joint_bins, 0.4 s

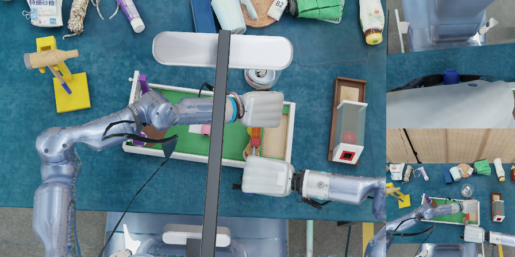R joints 52 -61 -13 -100 -126 64 -6, 219 -116 135, -18 21 -96, 8 98 20, 25, tips -6 97 114, -22 116 144, -25 79 89, -39 79 74, -58 82 68. L joints -68 -104 -57 -70 69 -21 84, 407 -130 134, 16 0 -99, -1 -100 0, 20, tips 3 97 118, 24 115 143, 24 77 86, 39 75 74, 56 75 66. Camera 32 7 1244, 28 2 -96, 6 -100 0

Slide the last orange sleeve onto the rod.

128 128 128 128 128 128 128 0 128 128 128 128 128 128 128 128 128 128 128 128 128 128 128 128 129 129 127 128 129 127 0 128 128 128 128 128 128 128 128 128 128 128 128 128 128 128
